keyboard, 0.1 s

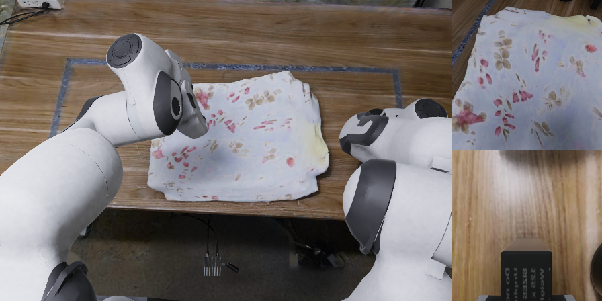R 422 1029 366, 0 100 -1, 5 1 100, 23. L -67 837 434, 35 93 13, 34 0 -94, 78. Camera 1115, 1 93 35, 100 -1 0

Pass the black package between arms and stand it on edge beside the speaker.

R> x4
